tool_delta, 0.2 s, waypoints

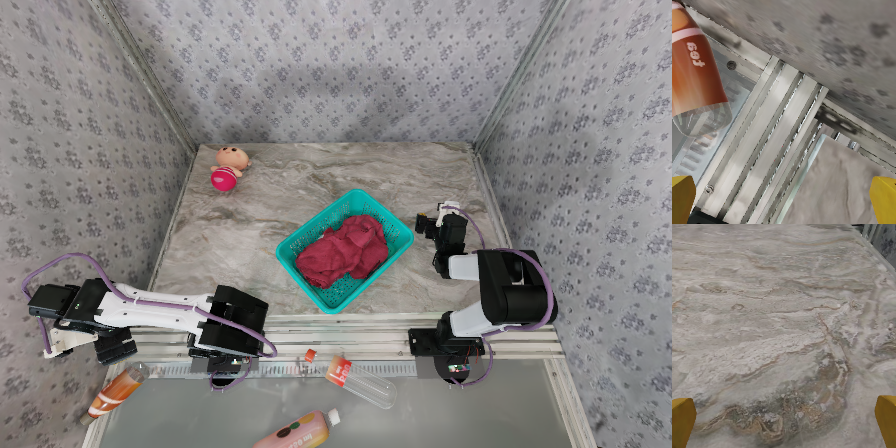R 332 794 486, 17 45 88, 98 -6 -16, 93. L -518 699 114, -44 89 -10, -49 -15 86, 86. Camera 855, 0 86 50, 100 1 0

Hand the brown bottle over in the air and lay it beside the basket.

L518452510512491475499
